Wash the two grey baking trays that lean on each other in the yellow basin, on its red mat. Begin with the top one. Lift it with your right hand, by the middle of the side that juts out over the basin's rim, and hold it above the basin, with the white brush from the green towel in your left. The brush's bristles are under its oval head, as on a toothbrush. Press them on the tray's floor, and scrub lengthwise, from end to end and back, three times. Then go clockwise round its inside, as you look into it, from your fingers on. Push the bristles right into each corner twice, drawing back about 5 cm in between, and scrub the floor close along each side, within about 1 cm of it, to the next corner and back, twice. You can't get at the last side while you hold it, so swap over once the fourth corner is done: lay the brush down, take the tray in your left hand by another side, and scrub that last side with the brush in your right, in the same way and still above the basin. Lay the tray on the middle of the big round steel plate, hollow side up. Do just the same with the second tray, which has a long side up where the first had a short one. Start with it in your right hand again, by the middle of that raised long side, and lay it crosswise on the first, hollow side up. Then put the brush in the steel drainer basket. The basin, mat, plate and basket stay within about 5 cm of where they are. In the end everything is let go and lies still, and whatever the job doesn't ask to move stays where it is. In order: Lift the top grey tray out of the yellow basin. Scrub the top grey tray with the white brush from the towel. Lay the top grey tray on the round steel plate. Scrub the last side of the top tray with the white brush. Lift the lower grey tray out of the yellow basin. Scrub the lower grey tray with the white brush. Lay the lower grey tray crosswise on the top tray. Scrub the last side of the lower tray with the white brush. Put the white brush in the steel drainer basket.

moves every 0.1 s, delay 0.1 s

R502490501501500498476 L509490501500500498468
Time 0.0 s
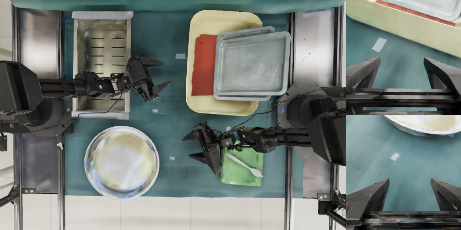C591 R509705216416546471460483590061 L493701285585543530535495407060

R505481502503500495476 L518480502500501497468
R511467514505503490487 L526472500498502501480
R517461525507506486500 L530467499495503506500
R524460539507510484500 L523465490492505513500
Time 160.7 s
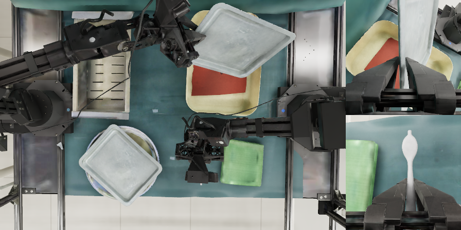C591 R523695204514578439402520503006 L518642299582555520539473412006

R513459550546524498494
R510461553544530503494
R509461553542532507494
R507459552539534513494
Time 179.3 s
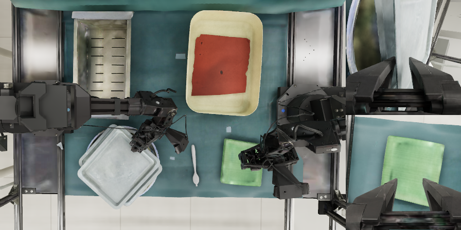C591 R566678204503581442400497491037 L465695216445549432468413464018

L502495503512500488507
L504498505515499486500
L504503507517499485500
L504505507517499485500
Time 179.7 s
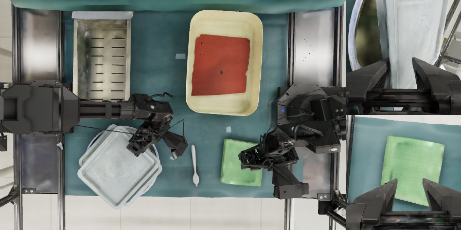C591 R566678204503581442400497491037 L465695217452563439458422453026

L503509507513500488500
L502511506510500491500
L501509505506500495500
L501505504504500497500
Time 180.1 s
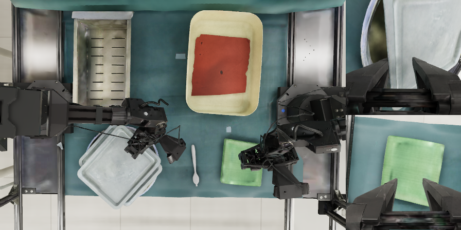C591 R566678204503581442400497491037 L466699218460576449449435444026

L500502503
L500501502
L500500503
L500500503
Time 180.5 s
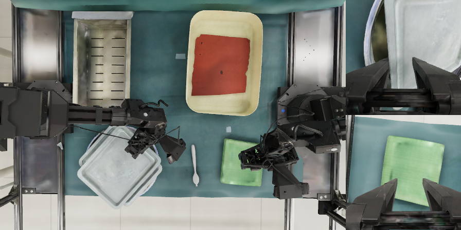C591 R566678204503581442400497491037 L467700218461577450448436443026

L500500503
L500500503
L500499502
hold
hold
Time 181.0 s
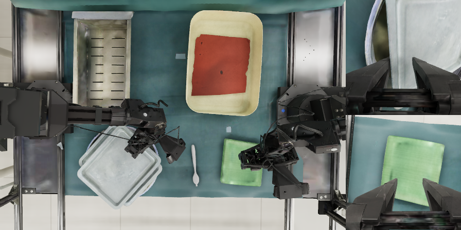C591 R566678204503581442400497491037 L467700219461578450448437442026

hold
hold
L504493505
L509487510500499499500
L517476513499501498500
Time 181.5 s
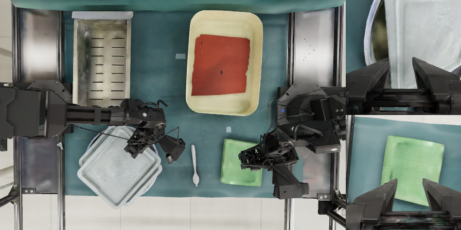C591 R566678204503581442400497491037 L466699219461578451448437442026

L524467515498502496500
L543466505495507486500
L559469494493512477500
L571482478491517469500
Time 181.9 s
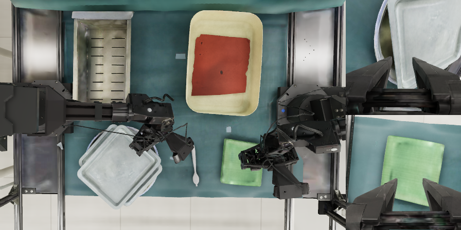C591 R566678204503581442400497491037 L476689222466580450439441448026

L574494465490520466500
L574505453491521464500
L573510449492521463500
L565520455494518467500
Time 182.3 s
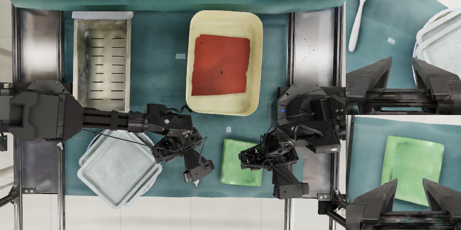C591 R566678204503581442400497491037 L501687211488584447409469472026

L559527461495516470500
L538532475497510481500
L521533485498505490500
L510521493498501496500
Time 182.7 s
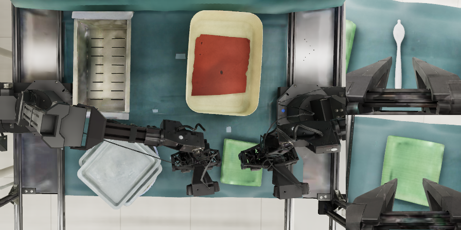C591 R566678204503581442400497491037 L517696199503583444400498490026

L506509497
L503503497
L502503498
L501504498
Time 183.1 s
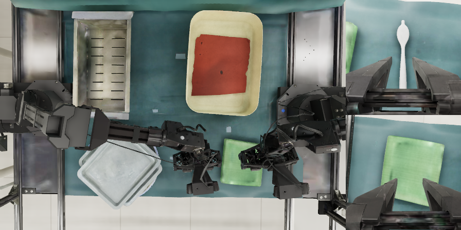C591 R566678204503581442400497491037 L518699198505582443400500491026

L501504498
L501502499
hold
hold
hold
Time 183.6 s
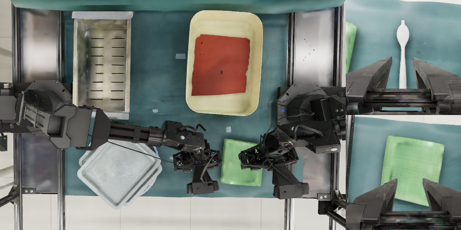C591 R566678204503581442400497491037 L518700198505582443400500491026

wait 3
L500510499
L500520499
L499530499
L497534500
L497530500
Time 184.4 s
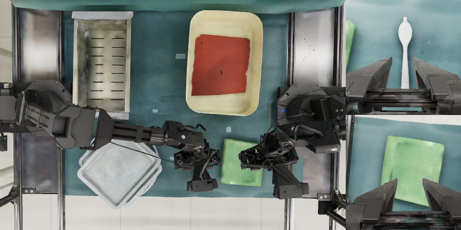C591 R566678204503581442400497491037 L519706198506582442400502491026

L498523500
L498514500
L497507500
L498503500
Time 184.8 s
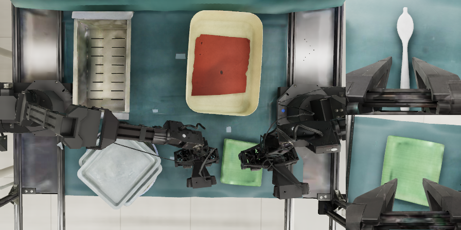C591 R566678204503581442400497491037 L519713198506582443400501491026

L497502500
L497502500
L497502500
L498502500
L498502500
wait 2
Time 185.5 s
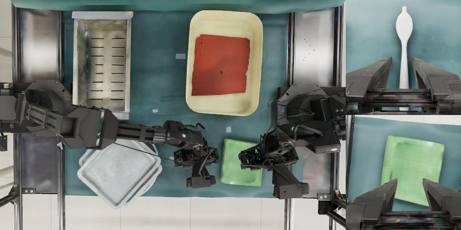C591 R566678204503581442400497491037 L519713198506582443400500491026

hold
hold
hold
L500500501500500500473
L500500501500500500473
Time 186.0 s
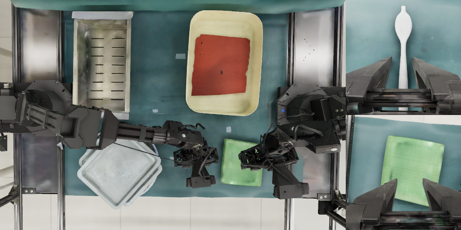C591 R566678204503581442400497491037 L519714198505582443400500491020

L500500501500500500486
L500500500500500500494
L500500500500500500494
L500500500500500500494
L501484503
L501468506500499500494
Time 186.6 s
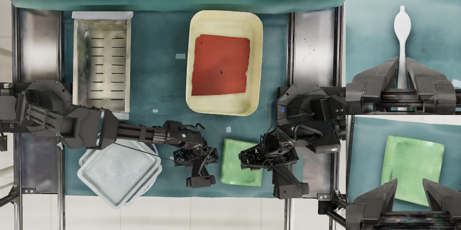C591 R566678204503581442400497491037 L518714198505582443400500491006

L492454520500499502494
L485443532500500502494
L474446551499499504494
L467453562499499505494
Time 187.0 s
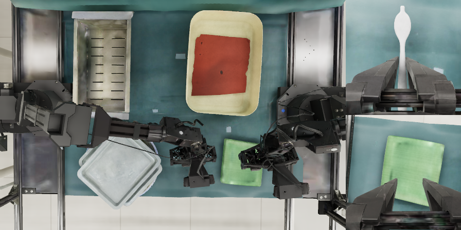C591 R566678204503581442400497491037 L513703203500582443400495493006

L460463567499498506494
L456469566499498505494
L452475564499497504494
L450478562499497503494
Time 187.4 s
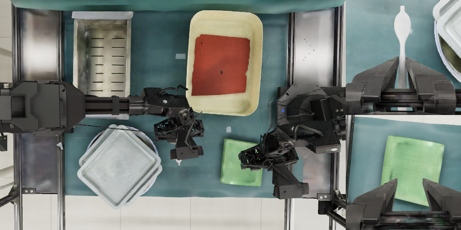C591 R566678204503581442400497491037 L499692225494581441401487491006

L448481561499496502494
L446484560500495501494
L445487558502494499494
L444489557503493498494
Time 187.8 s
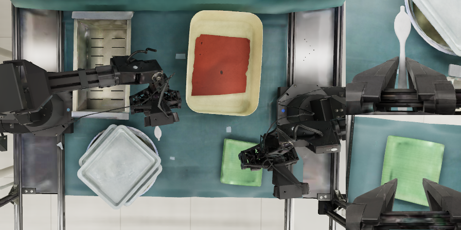C591 R566678204503581442400497491037 L482687247496580441402485486006

L441493555505493497494
L439497554507492496494
L438505552509492496494
L438512550511491495494
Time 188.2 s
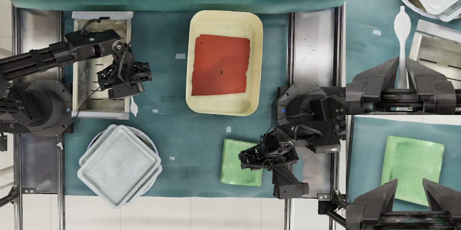C591 R566678204503581442400497491037 L462684266505584446403491478006

L445529542511493496494
L453543535510494497494
L469550519506497500494
L480550507502498502494
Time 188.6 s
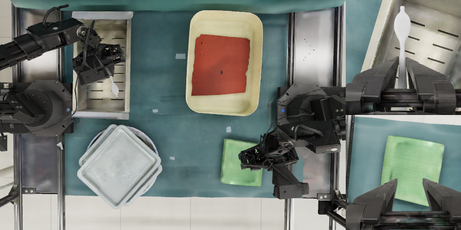C591 R566678204503581442400497491037 L444694281515590458405502470006

L490542501
L495533499
L497524499
L497521500499499501494
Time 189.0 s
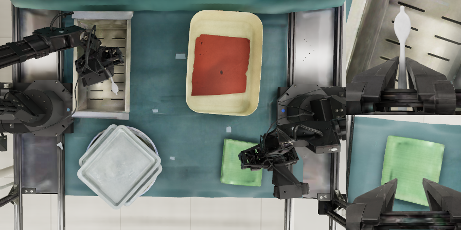C591 R566678204503581442400497491037 L442706282515591461405502469006

L496514499
L496509499
L496506498
L495506498
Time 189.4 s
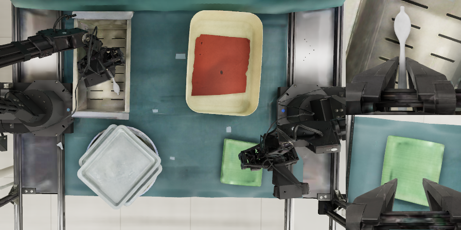C591 R566678204503581442400497491037 L442709282516591461405503469006

L495505498
L495505498498500502494
L497503499
L498502499
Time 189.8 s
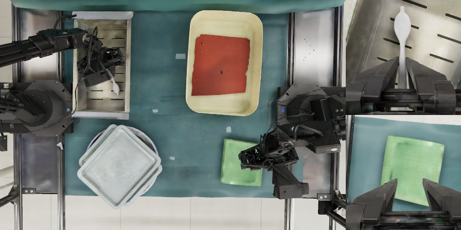C591 R566678204503581442400497491037 L441710282515591461405502468006

L498501499
hold
hold
hold
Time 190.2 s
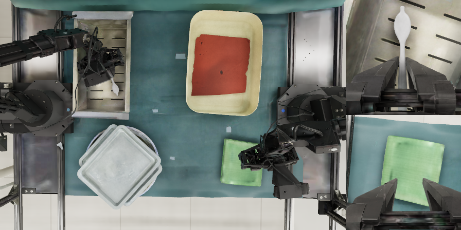C591 R566678204503581442400497491037 L441711282514591460405501468006

hold
L500500500500500500514
L500500501500500500513
L501500501500500500510
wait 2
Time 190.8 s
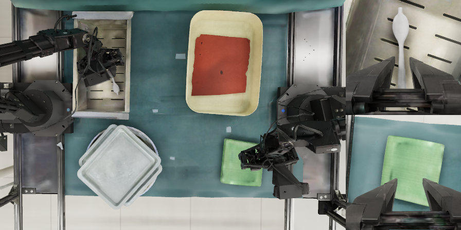C591 R566678204503581442400497491037 L441711282514590460405501469018

hold
L502485501500500499512
L504470502500499499512
L504447503501499499508
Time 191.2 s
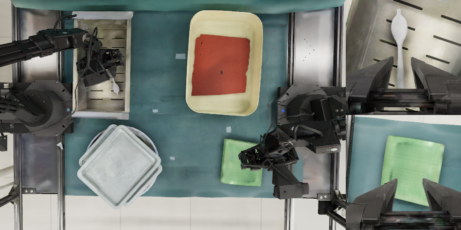C591 R566678204503581442400497491037 L440709281513590459405500469025

L502432502
L506428501503500499500
L511430500503500499500
L520453501
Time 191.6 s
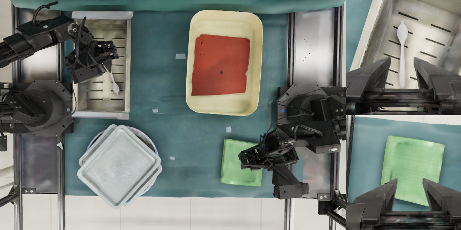C591 R566678204503581442400497491037 L441687282514590459406500466030

L526474500500503499500
L519489501
L511495500
L506497500
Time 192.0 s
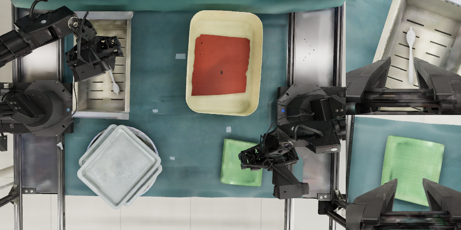C591 R566678204503581442400497491037 L447679282513590459405500469030

L506497500
L505497500
L505497500
L504498500
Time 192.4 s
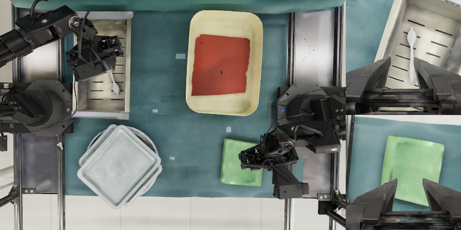C591 R566678204503581442400497491037 L447679282513590459405500469030

L502499500
hold
hold
hold
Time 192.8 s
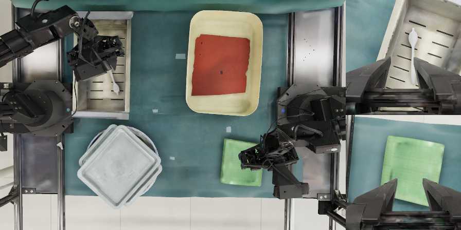C591 R566678204503581442400497491037 L448678282514590459405500469030

hold
hold
hold
hold
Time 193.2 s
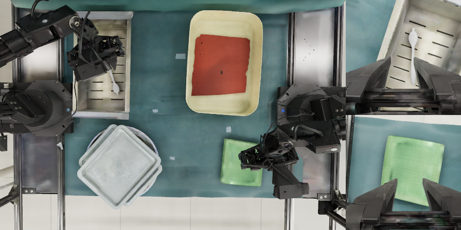C591 R566678204503581442400497491037 L448678282514590459405500469030

hold
hold
hold
hold
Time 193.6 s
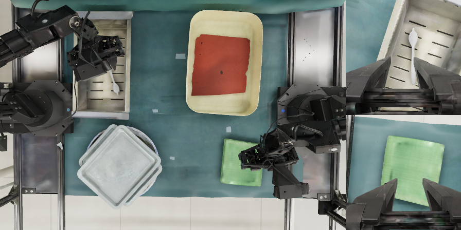C591 R566678204503581442400497491037 L448678282514590459405500469030

hold
hold
hold
hold
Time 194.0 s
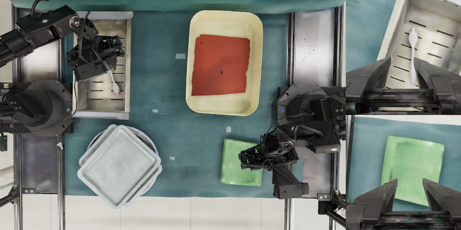C591 R566678204503581442400497491037 L448678282514590459405500469030

done
